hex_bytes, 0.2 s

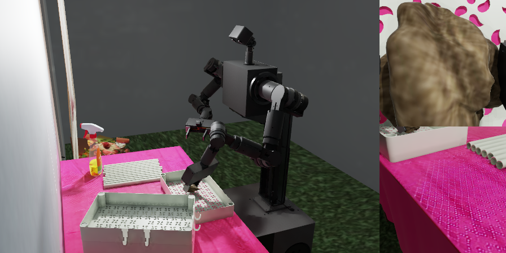R 31 720 1811, -26 20 -95, -97 -1 26, 86. L 4 789 1383, -35 87 35, 71 0 70, 53. Camera 825, 0 34 94, 100 0 0

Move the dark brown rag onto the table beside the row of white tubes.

8008008008008008000058508077828008008006D4
